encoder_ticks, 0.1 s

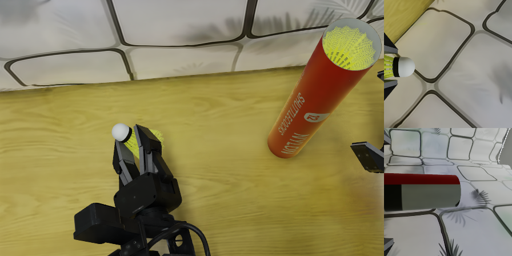R joints 20 -26 -3 -100 -50 -26 65, 345 -225 277, 47 77 43, 85 -52 0, 106. L joints -7 32 -70 -110 32 -42 76, 358 94 171, 96 16 -21, 26 -77 58, 35. Camera 152 27 844, 31 -4 -95, -11 -99 0
2278,1750,2010,908,1476,1748,2792,106,1972,2412,1246,792,2413,1573,2915,35

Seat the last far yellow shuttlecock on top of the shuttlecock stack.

2278,1750,2010,908,1476,1748,2792,106,1999,2412,1259,795,2359,1598,2905,32
